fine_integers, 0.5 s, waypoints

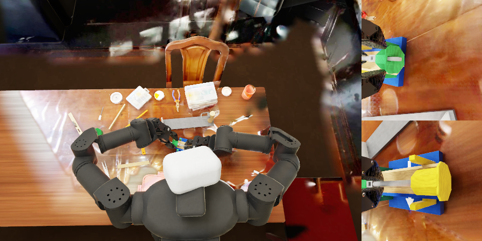R 310 -6 77, 15 48 -86, -96 28 -1, 9. L 329 52 68, -21 -45 -87, 96 -28 -8, 35. Camera 28 25 1325, 33 0 -94, -2 -100 0
31045,-588,7651,-16085,21428,4219,923,32875,5162,6757,22370,17204,-6629,3531

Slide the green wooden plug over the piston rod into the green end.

31005,-591,7620,-16085,21453,4203,2423,32781,5049,6540,22335,17160,-6704,4616
